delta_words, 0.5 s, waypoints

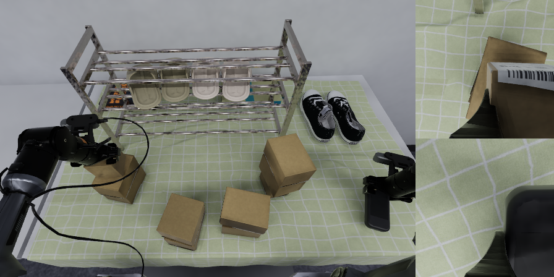R 516 691 266, 5 99 12, 94 0 -33, 62. L -313 535 320, -2 92 38, 100 -1 7, 66. Camera 749, -3 82 58, 100 3 0

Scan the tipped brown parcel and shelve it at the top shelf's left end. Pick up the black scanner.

R left 32 up 63 away 43 tipaway 8 ccw 8 tipright 4 close 41 L right 23 up 20 away 12 tipaway 18 cw 4 tipleft 1 close 19
